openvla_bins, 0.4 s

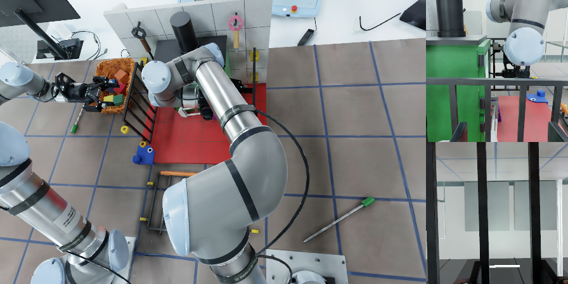R 124 -137 717, 100 5 -6, 7 -92 38, 55. L -359 -175 839, 100 5 -6, -7 92 -38, 77. Camera 895, -16 -38 -91

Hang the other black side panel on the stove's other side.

130 133 139 128 128 128 44 128 128 128 128 128 128 222
